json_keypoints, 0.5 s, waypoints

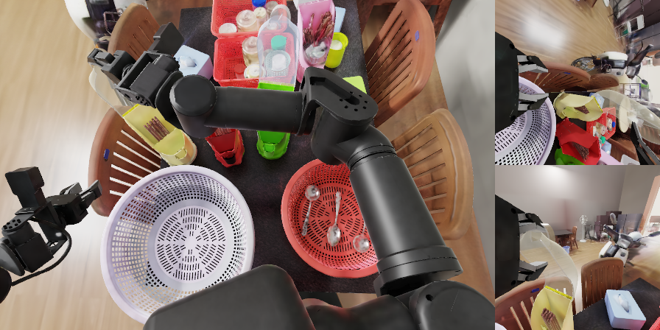R 642 151 448, 70 60 -39, -29 -26 -92, 64. L 452 323 301, 68 -18 -71, -26 -97 0, 47. Camera 131 -68 937, 34 -2 -94, -32 -94 -10
{"right": {"points": [558.5, 78.7, 495.0, 654.5, 161.7, 486.9, 629.9, 139.9, 409.4]}, "left": {"points": [369.7, 345.3, 385.4, 443.1, 290.7, 300.8, 460.4, 355.7, 300.6]}}

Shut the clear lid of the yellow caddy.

{"right": {"points": [465.7, 44.9, 469.3, 558.1, 125.6, 453.7, 541.8, 111.3, 397.9]}, "left": {"points": [369.6, 345.5, 385.4, 443.3, 291.4, 300.8, 460.3, 355.5, 300.6]}}
